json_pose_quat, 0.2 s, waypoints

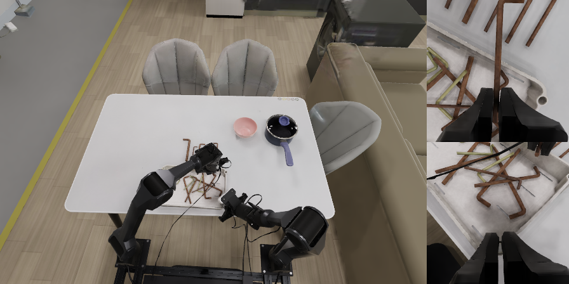R 203 -80 54, 48 50 -72, 72 -69 0, 2. L 349 -18 69, 14 1 -99, 42 -90 5, 5. Camera -140 -42 1045, 56 2 -83, 4 -100 0
{"right": {"position": [0.203, -0.080, 0.054], "rotation": [0.146, -0.853, -0.366, -0.343], "gripper": 0.002}, "left": {"position": [0.349, -0.018, 0.069], "rotation": [0.012, 0.973, 0.219, 0.071], "gripper": 0.005}}

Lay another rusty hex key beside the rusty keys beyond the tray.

{"right": {"position": [0.202, -0.081, 0.052], "rotation": [0.145, -0.855, -0.367, -0.338], "gripper": 0.003}, "left": {"position": [0.389, -0.041, 0.075], "rotation": [0.049, 0.985, 0.111, 0.119], "gripper": 0.000}}
